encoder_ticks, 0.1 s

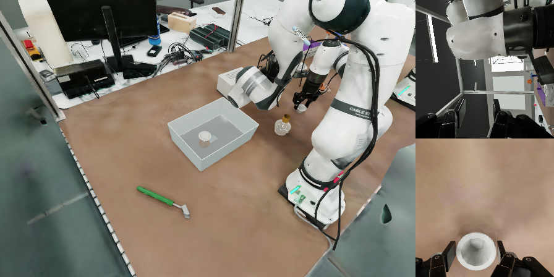R joints 74 52 -12 -80 14 130 81, 299 136 32, 1 -1 -100, -39 -92 0, 62. L joints -9 18 8 -143 -98 75 -104, 410 238 292, 0 -97 25, 9 -25 -96, 44. Camera -57 1133 788, 48 -45 -76, -62 -78 7
2891,2638,1909,1141,2213,3524,2974,62,1947,2253,2134,416,936,2898,864,44

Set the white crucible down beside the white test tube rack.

2892,2634,1908,1139,2212,3521,2974,78,1936,2285,2150,485,1033,2964,941,44
